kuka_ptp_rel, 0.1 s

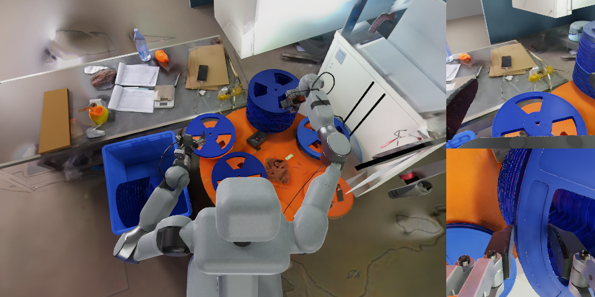R joints 27 62 -61 34 1 13 -73, 739 -295 260, 27 10 -96, 90 32 29, 35. L joints 65 -48 -21 -132 -51 34 -28, 539 210 370, 95 -15 -26, -15 -99 0, 100. Camera -136 49 1463, 46 1 -89, 1 -100 -1

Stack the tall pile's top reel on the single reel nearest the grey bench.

R: PTP_REL {A1 0.20, A2 -0.74, A3 0.00, A4 5.06, A5 0.01, A6 -1.97, A7 -0.11}
R: GRIP(0.0)
